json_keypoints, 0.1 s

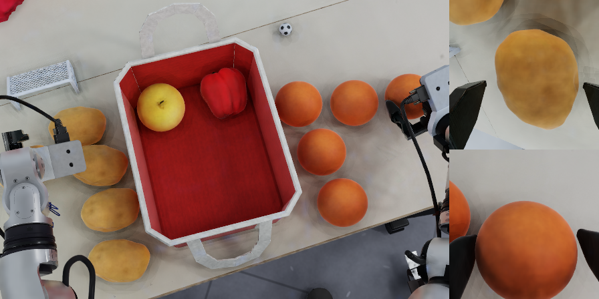R 384 -354 46, 81 15 -56, 23 -97 8, 82. L 391 291 44, 35 21 -91, -93 -1 -36, 82. Camera 74 33 927, 30 -6 -95, -21 -98 0
{"right": {"points": [286.4, -371.3, 113.8, 372.3, -304.6, 42.0, 395.8, -403.3, 50.5]}, "left": {"points": [349.0, 265.7, 153.5, 343.9, 290.6, 25.6, 438.8, 291.1, 62.4]}}

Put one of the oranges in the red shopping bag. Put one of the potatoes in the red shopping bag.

{"right": {"points": [296.2, -367.4, 98.3, 379.3, -301.0, 23.0, 404.0, -399.3, 32.4]}, "left": {"points": [352.2, 270.9, 139.6, 346.2, 297.5, 12.1, 441.4, 297.2, 48.3]}}
